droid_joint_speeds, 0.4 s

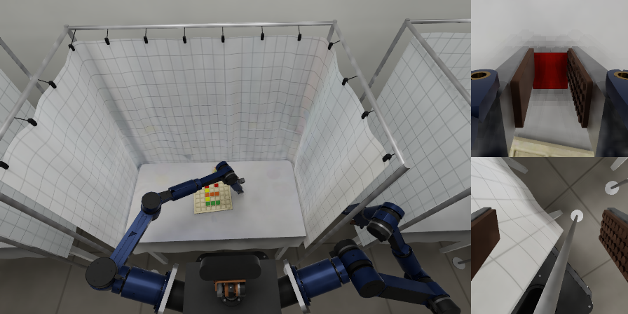R joints 63 -45 -148 -64 -126 -92, 234 -501 303, 28 1 -96, -64 -74 -20, 63. L joints -2 98 -39 -104 58 15, 516 -64 30, 9 -30 -95, -96 -28 0, 22. Camera -118 -6 1337, 55 -2 -83, -4 -100 0

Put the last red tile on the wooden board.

[0.00, 0.00, 0.00, 0.00, 0.00, 0.00, 0.16, -0.06, -0.04, -0.06, -0.03, 0.04, -0.03, 0.81]
